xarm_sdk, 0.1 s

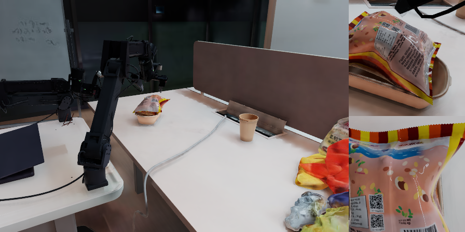R 378 112 159, 33 41 -85, 71 -70 -6, 91. L 220 211 130, 85 -48 -21, -44 -87 21, 92. Camera -122 -987 475, 47 81 -35, 87 -50 0
right.set_servo_cartesian([378.2, 111.9, 158.6, -175.6, -31.7, 43.1])
right.set_gripper_position(844)
left.set_servo_cartesian([220.2, 211.2, 130.5, 134.5, -73.0, 17.6])
left.set_gripper_position(850)

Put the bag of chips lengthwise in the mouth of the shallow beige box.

right.set_servo_cartesian([366.1, 97.1, 177.4, -175.7, -31.2, 43.3])
right.set_gripper_position(848)
left.set_servo_cartesian([220.2, 211.3, 130.6, 134.5, -73.0, 17.7])
